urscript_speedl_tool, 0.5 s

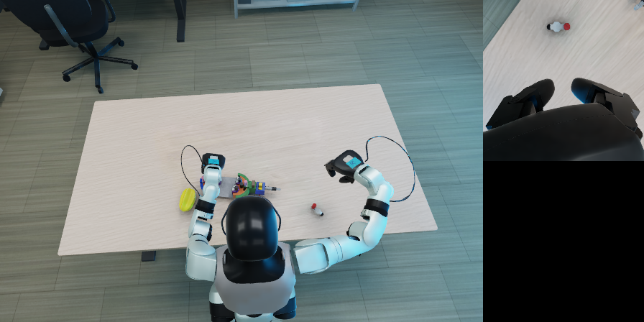R 316 883 408, -1 100 -1, -75 0 66, 20, tips -11 68 125, -10 95 123, -47 42 56. L -120 986 468, -7 99 -11, 23 12 96, 55, tips 14 47 128, 15 112 132, 46 40 54. Camera 1105, -2 88 47, 100 2 0

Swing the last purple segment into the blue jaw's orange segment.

speedl(in_tool([0.000, 0.000, 0.000, 0.00, 0.00, 0.00]), a=5) # right
rq_move(185) # right
set_thumb([0.000, 0.000, 0.000]) # right
set_index([0.000, 0.000, 0.000]) # right
set_middle([0.000, 0.000, 0.000]) # right
speedl(in_tool([-0.049, -0.039, 0.043, 0.40, 0.34, -0.01]), a=5) # left
rq_move(10) # left
set_thumb([0.007, -0.031, -0.003]) # left
set_index([0.007, 0.031, -0.001]) # left
set_middle([0.000, 0.000, 0.000]) # left
